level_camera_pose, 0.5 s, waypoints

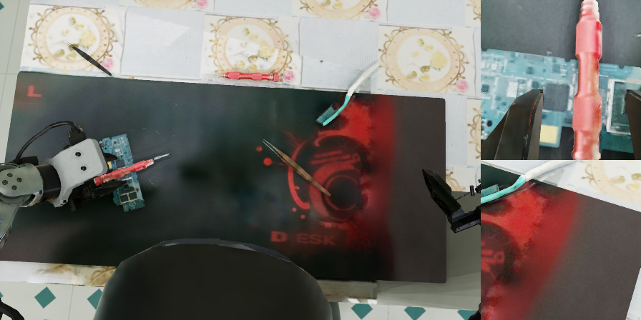R 279 597 95, -30 59 75, 95 8 31, 82. L -192 723 103, 63 74 24, 37 -1 -93, 35. Camera 750, 0 99 17, 100 0 0
R570649274470559575595508531082 L452681276563574524537499407035

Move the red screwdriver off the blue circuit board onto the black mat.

L453682275563574523535499406026
